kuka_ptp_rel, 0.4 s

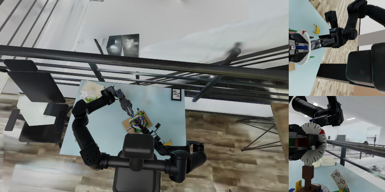R joints -21 -49 94 -131 -107 -42 2, 285 37 279, 66 74 -7, 3 -12 -99, 18. L joints -74 42 -97 -82 49 -30 -91, 335 83 335, -72 -51 -46, -52 84 -12, 8. Camera 72 -22 1427, 37 1 -93, 8 -100 2

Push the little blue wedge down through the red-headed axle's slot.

R: GRIP(0.0)
L: PTP_REL {A1 -1.77, A2 -0.85, A3 -3.94, A4 1.23, A5 1.11, A6 -2.31, A7 1.36}
L: GRIP(0.0)
